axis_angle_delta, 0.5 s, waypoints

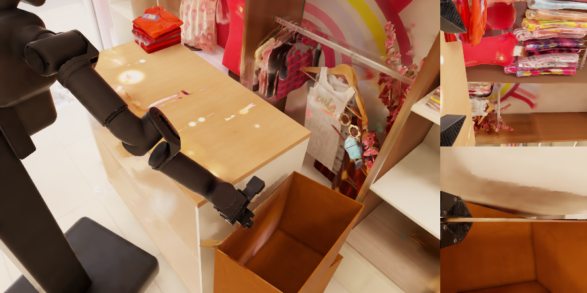R 196 -726 390, 40 -8 -91, -21 -98 -1, 4. L 448 381 721, 62 -76 20, -77 -64 0, 103. Camera -455 -975 1457, 62 36 -70, 51 -86 2

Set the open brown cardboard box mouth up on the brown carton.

right position: 0.8 0.2 -0.4; rotation: 0.02 -0.98 -0.20 0.5; gripper: 0.0
left position: -0.1 0.1 -0.1; rotation: 0.45 -0.49 0.75 0.4; gripper: 10.2
